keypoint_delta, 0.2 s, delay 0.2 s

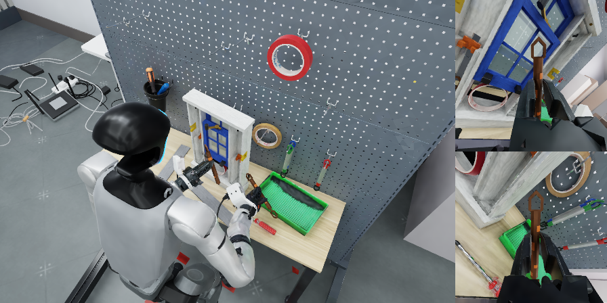R 102 892 563, 35 30 89, 65 -76 0, 14. L -57 816 624, 76 -19 62, 41 -60 -69, 14. Camera 1014, 0 77 64, 100 0 0

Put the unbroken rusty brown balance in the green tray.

R557499532531547457510567466 L500500500495508509506491490
